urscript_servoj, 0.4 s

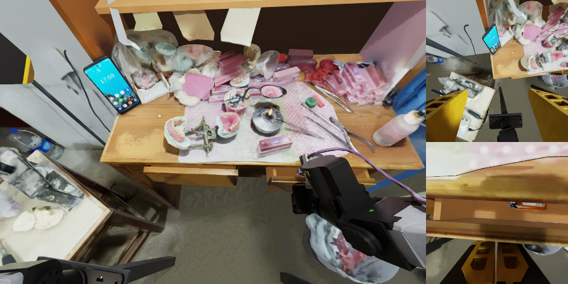R joints 33 99 26 9 10 24, 262 -172 104, 46 9 -88, 14 -99 -3, 0. L joints 12 78 97 -83 7 12, 279 347 454, 46 -2 -89, -4 -100 0, 93. Camera 108 12 612, 48 11 -87, 12 -99 -6
servoj([0.5838, 1.7197, 0.4512, 0.1582, 0.1750, 0.4126]) # right
rq_move(255) # right
servoj([0.2032, 1.3540, 1.6911, -1.4436, 0.1144, 0.2114]) # left
rq_move(0) # left

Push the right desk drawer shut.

servoj([0.5257, 1.8269, 0.5807, 0.2579, 0.2900, 0.4496]) # right
